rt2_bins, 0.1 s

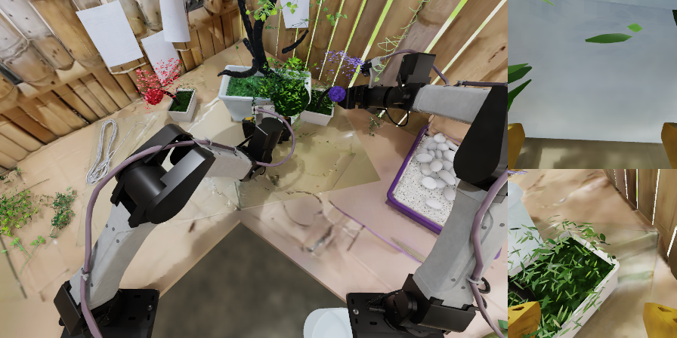R 585 -292 92, 65 55 -52, 50 -83 -26, 68. L 524 -42 41, 96 -12 -26, -9 -99 13, 94. Camera 54 -6 566, 48 1 -88, 1 -100 -1

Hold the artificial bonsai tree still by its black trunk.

0 123 124 132 126 127 128 70 129 128 128 128 128 128 0
